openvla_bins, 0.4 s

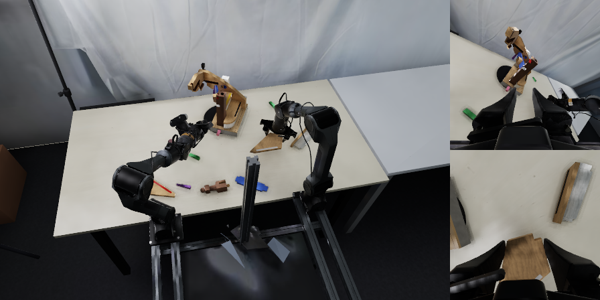R 230 -64 1422, -1 44 90, 90 39 -18, 72. L -92 -104 1255, 33 -49 80, 78 -33 -53, 28. Camera 1146, 0 -63 -78

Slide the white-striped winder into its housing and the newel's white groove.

100 114 126 133 100 105 156 150 131 141 124 155 103 73
